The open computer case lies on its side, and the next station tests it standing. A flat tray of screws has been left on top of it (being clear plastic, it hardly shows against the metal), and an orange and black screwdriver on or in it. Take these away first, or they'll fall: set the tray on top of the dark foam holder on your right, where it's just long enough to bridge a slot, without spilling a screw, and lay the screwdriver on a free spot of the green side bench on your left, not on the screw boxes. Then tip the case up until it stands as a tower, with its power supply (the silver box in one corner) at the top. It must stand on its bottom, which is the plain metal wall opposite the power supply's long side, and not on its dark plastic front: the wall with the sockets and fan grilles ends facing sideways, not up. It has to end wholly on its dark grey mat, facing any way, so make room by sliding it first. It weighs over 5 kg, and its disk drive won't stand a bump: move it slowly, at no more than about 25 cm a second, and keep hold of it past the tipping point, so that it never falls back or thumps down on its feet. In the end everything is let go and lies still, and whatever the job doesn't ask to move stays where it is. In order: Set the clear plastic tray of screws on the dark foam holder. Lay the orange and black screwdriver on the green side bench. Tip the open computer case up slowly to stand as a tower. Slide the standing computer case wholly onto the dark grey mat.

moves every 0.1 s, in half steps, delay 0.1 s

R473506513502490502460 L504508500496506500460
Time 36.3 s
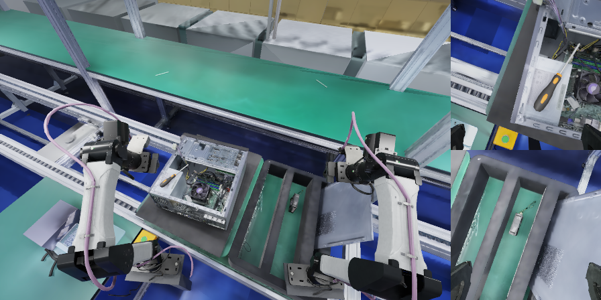C550 R605645343505587548599500489090 L429644356505588548600499491090

R447512526502478502460 L506518501494514503460
R428518537504472502465 L510524501492518503471
R423516545506470503485 L512530501490522503491
R423516549507470505492 L516530502490526503495
R425516551509470505500 L519528504490528503500
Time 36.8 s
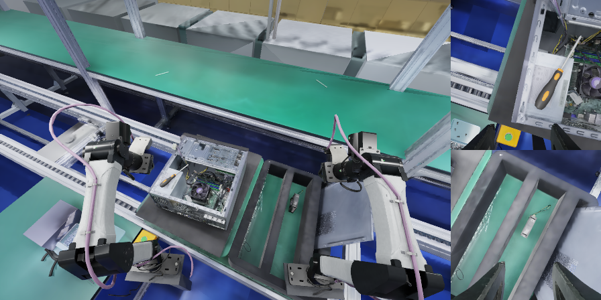C550 R594648347497587548600501505036 L429647356506589544599501486043

R419516552509470505500 L521530504490528501500
R417516552509468505500 L520530502490528501500
R417514552509468507500 L520530500490528501500
R417516552509466507500 L520528502490528501500
R415516550509466507500 L522528501490528501500
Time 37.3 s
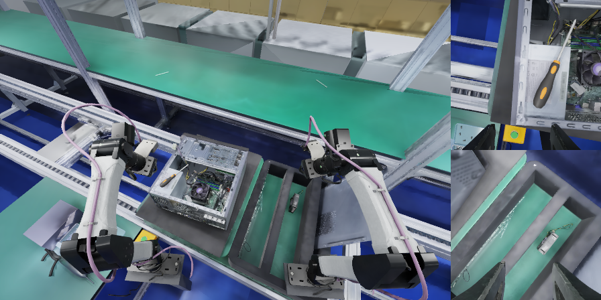C550 R579652355486586548597502524036 L430652357509592538596502472042

R415514548509464505500 L522530499488528501500
R413514548509464505500 L522530497488528501500
R413512550511462505500 L520530498488528501500
R413506550513462507500 L520530496488528501500
R412500553513462509500 L522530495488528499500
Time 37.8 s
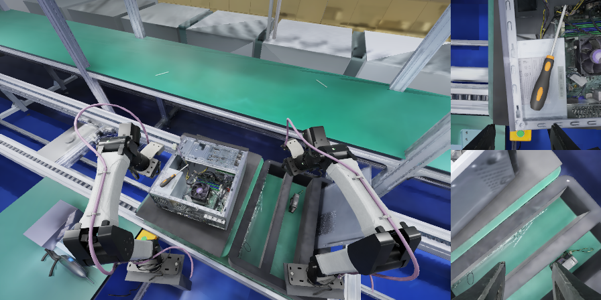C550 R564658363474586544590504544036 L433657357511594531591503459042

R408494555515462508500 L522532495488528499500
R408494553515462508500 L521532493488528499500
R407498551513460509500 L521532493488528499500
R407500549513460509500 L522530495488528499500
R409500547513460509500 L522530495488528499500
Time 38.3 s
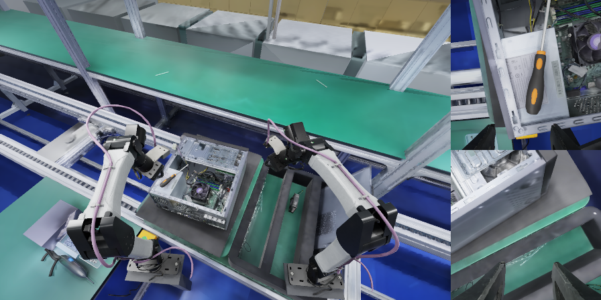C550 R548662371463584540578505562036 L434662357513596524584502447042

R407500545513460509500 L518522496490522499500
R405500545511460509500 L515514492492514497500
R407500545511460509500 L511506493494508497500
R406504541511458509500 L511504493496506496500
R408506537509458507500 L511504493496506496500
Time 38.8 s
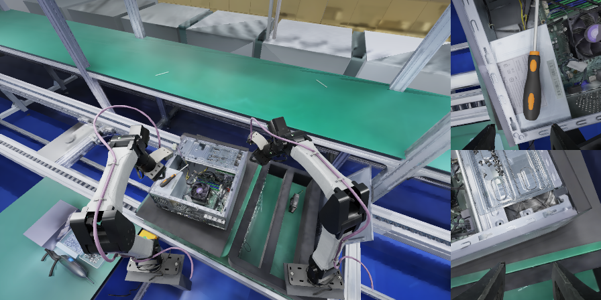C550 R532665380453581534563504578036 L436665358513597520580501440042

R413506532509460507500 L511504493496506496500
R434504520505470505500 L509504493496504496500
R447506508503474506500 L507504493
R452506506500476504500 L504502496
R453504508500476504500
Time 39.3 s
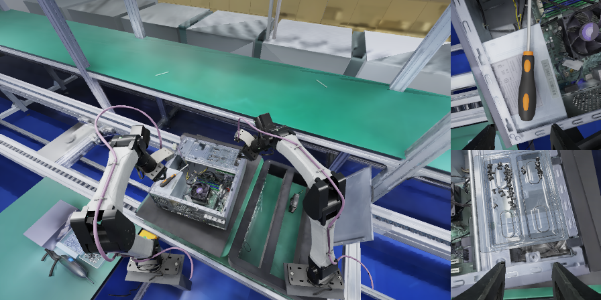C550 R520667387445579529548501588036 L437665357515597518579499438042

R454508503498478504500
R462510498496480502500
R467508494496484502500
R469506496498484504500
R471508493496486504500
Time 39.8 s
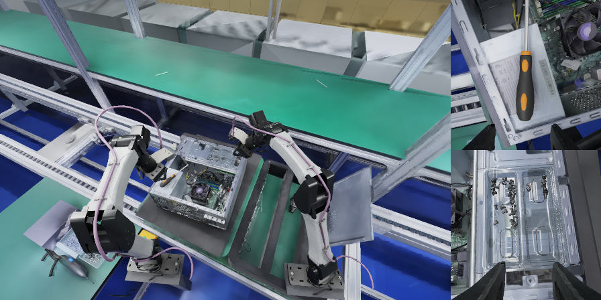C550 R514668390442578525541500591036 L437665357515597517578499438042

R469508496498486504500
R471508497498486502500
R475506493496488502500
R481504492496490502500
R486506487496492502500
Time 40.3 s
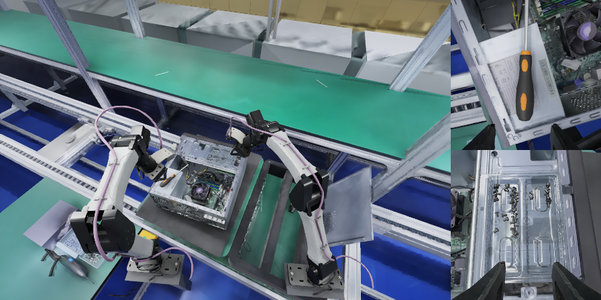C550 R511668392441577524537500593036 L437665357515597517578499438042

R486506487496492502500
R487506489496492502500
R487506489496492502500
R487504491496494502500
R491504495
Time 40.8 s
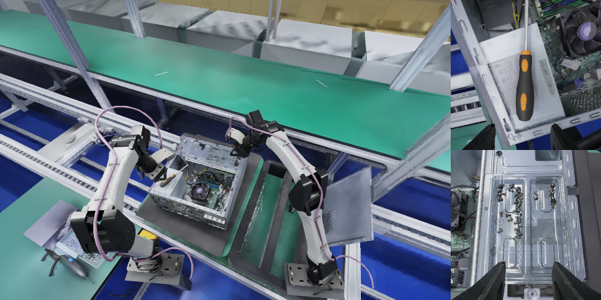C550 R511669391440577521535501594036 L437665357515597517578499438042

R496500496
hold
hold
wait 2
R497520506 L503530506500506500500
R493540511 L507552511500508500500
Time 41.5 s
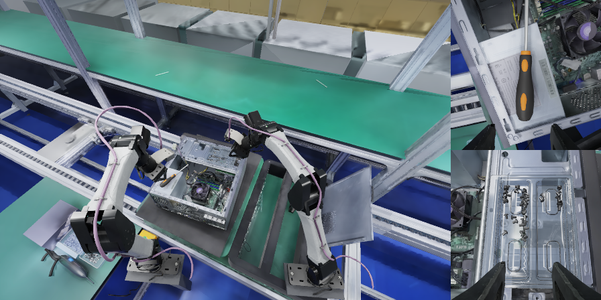C550 R509669390439577519533502594036 L437666357515597517578498438042

R493544511 L508552513500510500500
R491548511 L509538521506508499500
R489542513 L507526525508506499500
R489540513 L508524519508504499500
R491534511 L508524517506504499500
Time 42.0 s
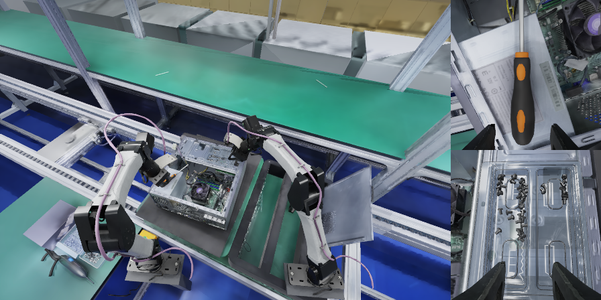C550 R509677391440578518533504594036 L438675357516598514577497436042

R495524511 L510522517506504499500
R497522508 L508520515
R498520504 L508518515
R498518504 L506512513
R498520504 L505504511
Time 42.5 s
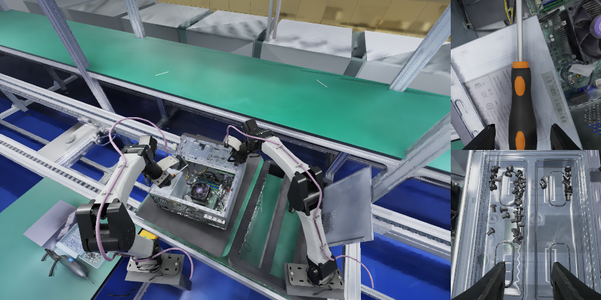C550 R508681391440578518533503594036 L439680358516598515576498435042

R498518504 L503500510
R498514502 L503502508
R502512500 L505502505
R504512498 L505502505
R505512495 L502502504
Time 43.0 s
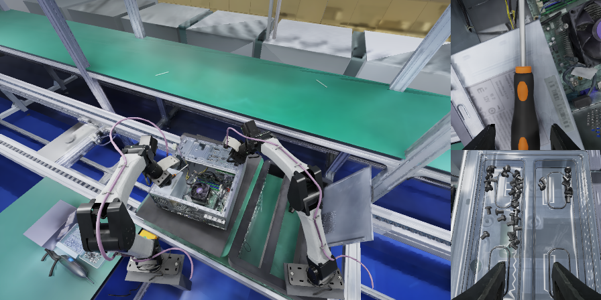C550 R507683392438576520532502595036 L439680359516597517575499434042

R505512495
R507512495
R505510495
R507510495498504496500
R507510495498504496500
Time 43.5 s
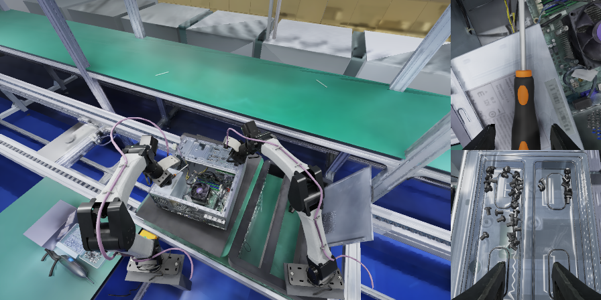C550 R507683392438576520532501595036 L439680359516597517575499434042

R505510495496504496500
R505510495495504495500
R505510495495502495500
R505510495496502496500
R504508498
R504508496
R504508498
R504508498
R504508498
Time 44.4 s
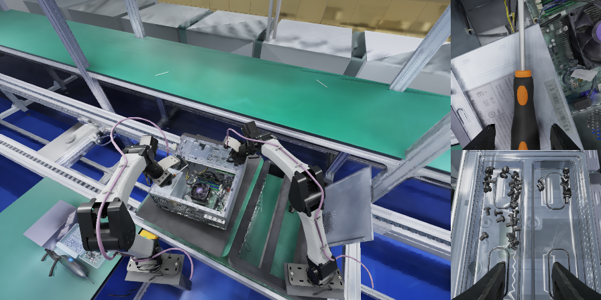C550 R507683392438575521533501594036 L439680359516597517575499434042

R504508498
R504508498
R504506498
R504506498
R504506498
R504508498498500498495 L500500500500500500495
R504506498498500498495 L502498500498500500495
R504506498498500498490 L502500500498500500490
R502506498498500498490 L500498500500500500490
R502506498498500498490 L500496500500500500490
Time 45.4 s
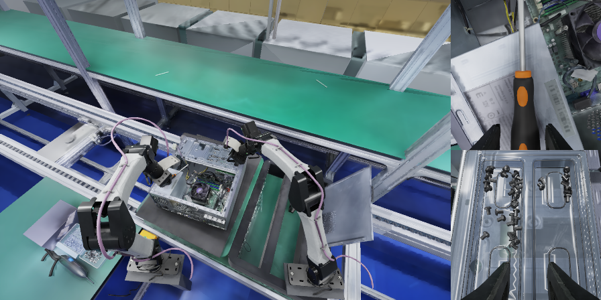C550 R507683392438576521534501594026 L439681359516597516575498434032

R502506500500500500490 L500496500500500500490
R500506500500500500490 L500496500500500500490
R500506500500500500491 L500496500500500500490
R500506502500500500493 L500496500502500500495
R500506502500500500495 L500496500500500500495
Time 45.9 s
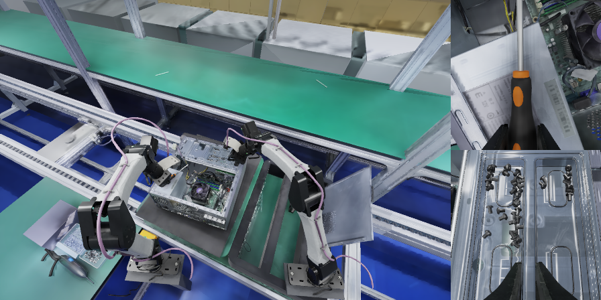C550 R507683392439576521534502594010 L439681359516597516575498434022

R500506500500500500495 L500496500502500500495
R500506500500500500495 L500496500502500500505
R500506500500500500495 L500496502
R500498500500500500505 L500478500
R500490500 L500462500
R500482500 L498444498
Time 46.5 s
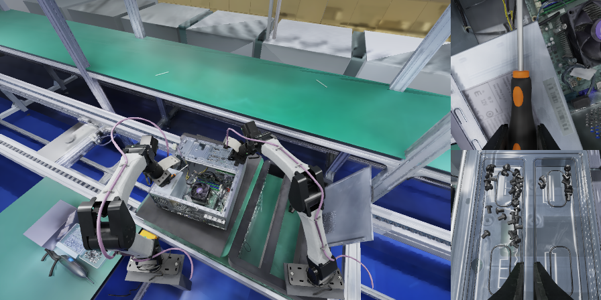C550 R507683392439576521534501594007 L439680359516597516575498434022

R500474500 L496442496
R498470502 L493448489
R495470505 L494458487
R493468509505498505500 L494466487
R491470509507498505500 L493480491
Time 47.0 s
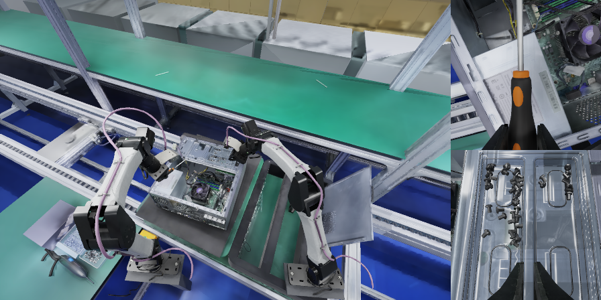C550 R509682391441579519535503594007 L439669359516597517575499434022

R489464511507498507500 L495492493
R489460513509498507500 L496498496
R489454513509498507500 L496500500
R487450514511498509500 L496498502
R486446516511498511500 L496498504
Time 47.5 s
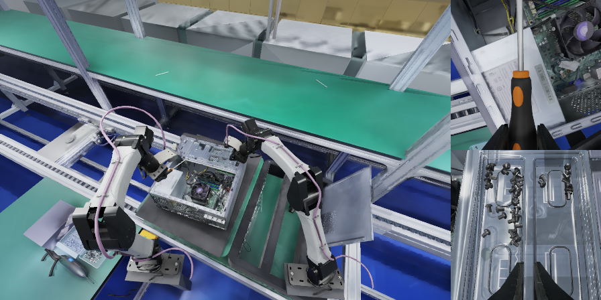C550 R509681390443580517535505593007 L439667358516597516575498434022

R484446516513496511500 L496498504
R482448518514496513500 L498498504
R482450520516496514500 L498498504
R480452520516496514500
R480452520516496514500
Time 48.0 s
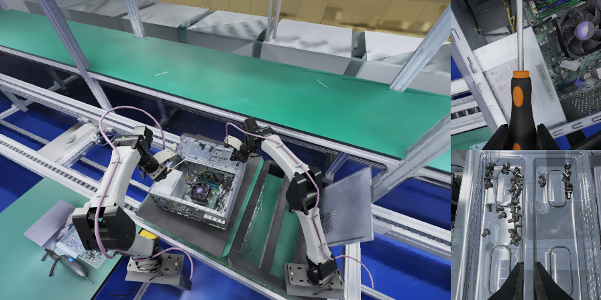C550 R510680389445582516536506593007 L438667358516597516575498434022

R480452520516496514500
R480452522518496514500
R480452522518496514500
R480454520516496514500
R482458520516496514500
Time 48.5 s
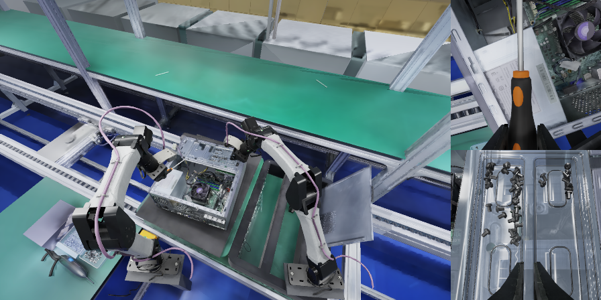C550 R510679390444581516536506593007 L438667358517597516575498434022

R486470516512498513500
R491482509509498507500
R494488503504498504500
R500492498
R502494498
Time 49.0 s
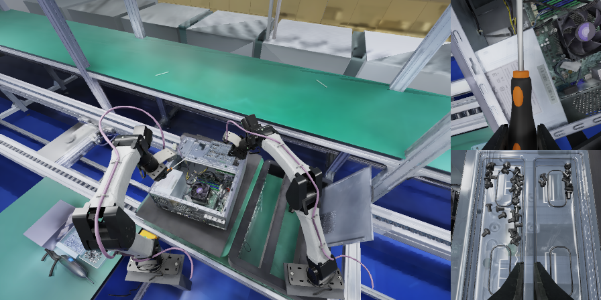C550 R507675392440577520534502594007 L438667358517597517575499434022

R504494498
R502496498
R502496498
R502496496
R502496498
R502496498
R502496498
R502494498
R502494500
